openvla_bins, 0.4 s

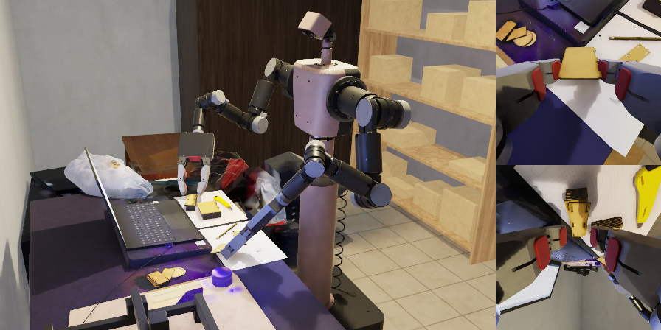R -227 109 2027, -6 91 -42, 100 2 -10, 53. L -52 273 1651, -59 64 50, 45 -25 86, 66. Camera 859, 0 -94 -34

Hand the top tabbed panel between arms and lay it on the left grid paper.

128 128 128 128 128 128 133 128 134 130 128 128 128 158
